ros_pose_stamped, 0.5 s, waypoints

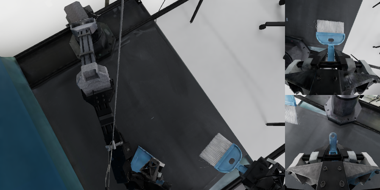R 67 232 83, -35 58 -74, 86 52 0, 22. L -216 338 153, 0 -27 -96, -95 -30 8, 24. Camera 11 9 792, -10 -15 -98, -85 53 0
right_pose: {position: {x: 0.0671, y: 0.2315, z: 0.0832}, orientation: {x: -0.459, y: -0.811, z: -0.178, w: 0.316}}
right_gripper: {position: 0.0221}
left_pose: {position: {x: -0.2159, y: 0.3376, z: 0.1534}, orientation: {x: 0.801, y: -0.583, z: 0.081, w: 0.108}}
left_gripper: {position: 0.0235}

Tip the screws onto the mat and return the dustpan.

right_pose: {position: {x: 0.0640, y: 0.2348, z: 0.0897}, orientation: {x: -0.461, y: -0.805, z: -0.182, w: 0.326}}
right_gripper: {position: 0.0000}
left_pose: {position: {x: -0.2159, y: 0.3376, z: 0.1535}, orientation: {x: 0.801, y: -0.583, z: 0.080, w: 0.108}}
left_gripper: {position: 0.0000}
